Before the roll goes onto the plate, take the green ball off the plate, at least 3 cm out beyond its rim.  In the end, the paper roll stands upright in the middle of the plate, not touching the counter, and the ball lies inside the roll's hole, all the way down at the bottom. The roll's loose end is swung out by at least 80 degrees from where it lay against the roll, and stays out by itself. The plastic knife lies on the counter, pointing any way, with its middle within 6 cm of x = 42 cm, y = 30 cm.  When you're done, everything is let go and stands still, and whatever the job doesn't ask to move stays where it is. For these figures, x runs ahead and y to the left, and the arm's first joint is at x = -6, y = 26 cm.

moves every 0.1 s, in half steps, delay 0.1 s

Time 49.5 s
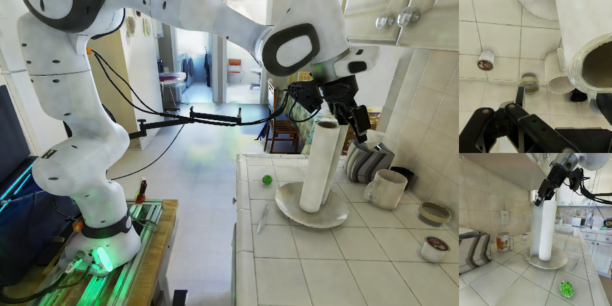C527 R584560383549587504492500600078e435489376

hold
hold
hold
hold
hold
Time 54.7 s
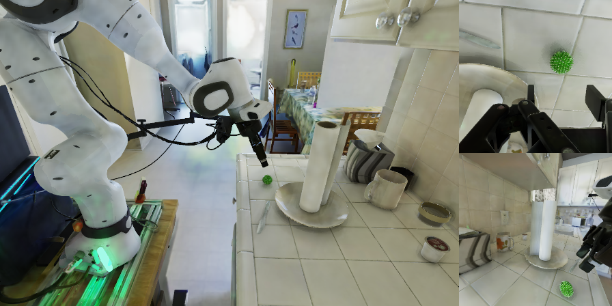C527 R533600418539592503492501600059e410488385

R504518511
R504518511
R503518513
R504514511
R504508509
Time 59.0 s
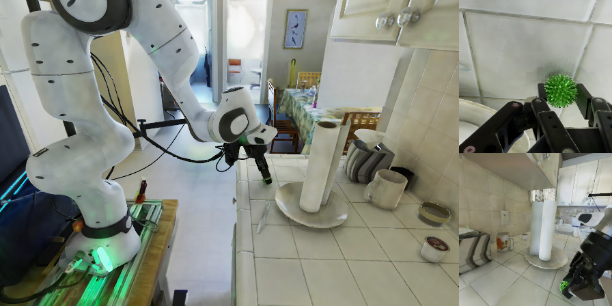C527 R540620422538593503492500600033e436490382

R496502498499500502472
R496502498499500502475
R496502498499500502475
R496502498499498502475
R496502498
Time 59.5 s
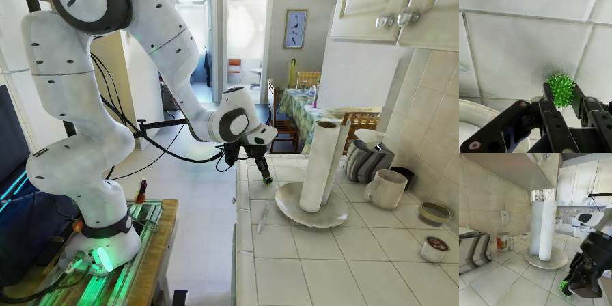C527 R540620422538593503493499600026e436490382

R496502498
R496502500
hold
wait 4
R499466497
R499456497
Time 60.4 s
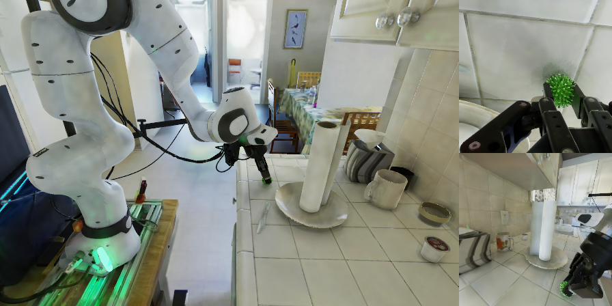C527 R539621422537593504492499600026e435490382

R502412496
R506376488496500496490
R513348479494500495490
R521332472494500495490
R525330468496500496490
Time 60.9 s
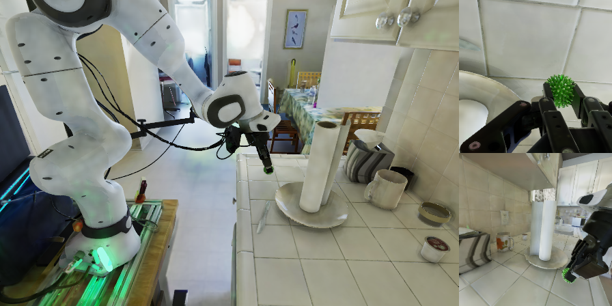C527 R540606421536593505492498600026e423489385

R529334465
R530340463
R531344464
R532346467
R533346465
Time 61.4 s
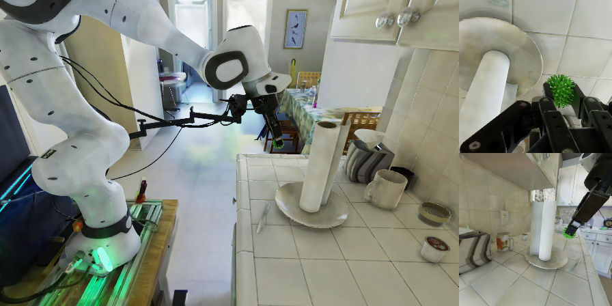C527 R544578415538592503492500600026e408489385

R535348466
R541352458
R550356449
R562392435
R572426424
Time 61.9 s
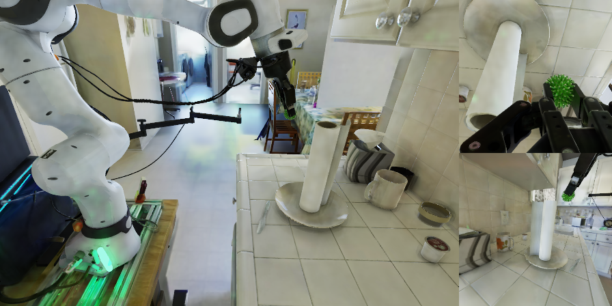C527 R549551409539592504491499600026e406489384

R578456421
R578484421497502505490
R573496427496502504490
R564502436496502504490
R556500443494502504490
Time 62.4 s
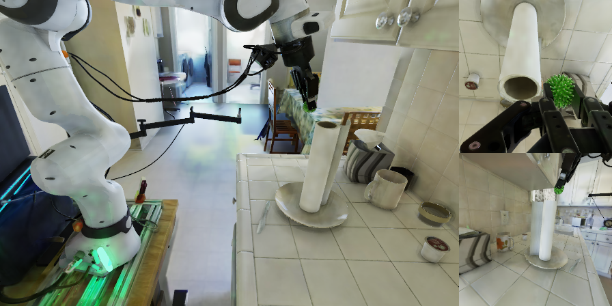C527 R559546399538592506491497600026e414488382

R548498450495502502490
R537492458493502501490
R533494461493502501490
R531494462493502501490
R531496460494504499490
